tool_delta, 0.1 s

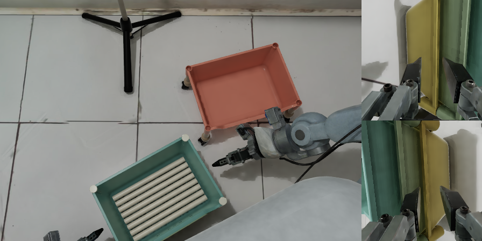R 109 1056 186, -73 66 -17, 59 73 33, 25. L -234 1063 -10, 53 65 54, 58 -74 33, 25. Camera 1197, 0 96 29, 100 0 0

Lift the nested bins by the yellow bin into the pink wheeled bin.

R495507503502500500499 L497500501500499500499
